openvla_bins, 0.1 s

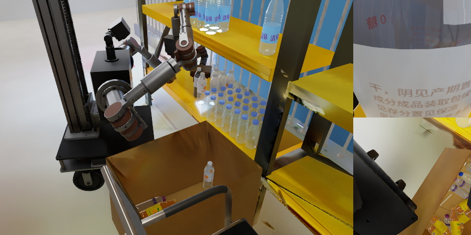R 17 -292 1411, 8 75 66, 84 30 -44, 65. L 152 -259 1796, -22 72 -66, -98 -12 19, 58. Camera 1332, 0 -83 -56

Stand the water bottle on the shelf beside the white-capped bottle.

128 128 128 128 128 128 234 128 129 128 128 128 128 65
